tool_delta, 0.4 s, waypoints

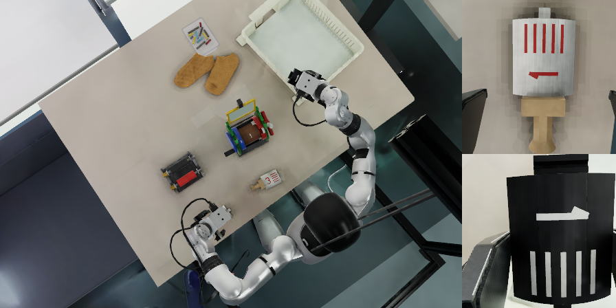R 218 1280 404, -48 68 55, 45 -34 82, 50. L -56 1406 -43, 29 93 23, 63 0 -78, 71. Camera 1474, 0 99 13, 100 0 0

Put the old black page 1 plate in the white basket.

R454572554477495539489 L498502501500500498501
